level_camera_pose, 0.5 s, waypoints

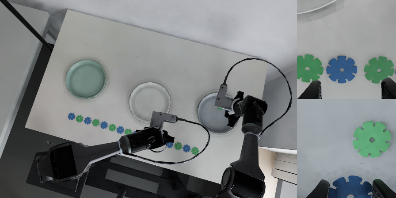R 327 929 100, 0 100 0, 35 0 94, 31. L 16 911 -2, 3 100 2, 98 -3 -20, 43. Camera 986, -1 99 16, 100 1 0
R582732275500600500535500594031 L504728249503600502598497480043

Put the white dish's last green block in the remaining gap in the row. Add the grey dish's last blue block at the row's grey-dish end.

R582732275500600500535500594025 L465703272533590530593476470043
